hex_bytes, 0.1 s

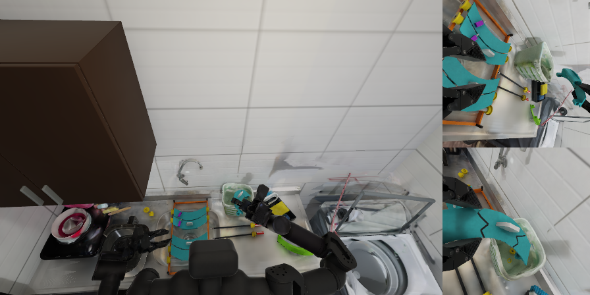R 116 1009 549, -32 75 57, 82 53 -24, 51. L -260 1135 414, 78 47 42, 48 0 -88, 40. Camera 1352, 2 72 70, 100 -3 0

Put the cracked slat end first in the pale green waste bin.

82371F8B37D087493AE518008008008008008009B9
